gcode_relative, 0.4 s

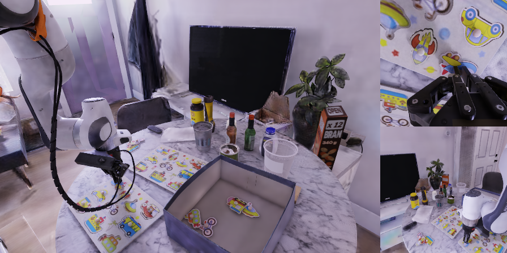R 438 241 21, 0 0 -100, -36 93 0, 12. Camera 147 -421 599, 66 58 -48, 64 -77 -6

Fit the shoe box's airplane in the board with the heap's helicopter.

G91 G1 X0.9 Y0.4 Z1.0 A0.1 B-0.1 C-0.1 S3.4
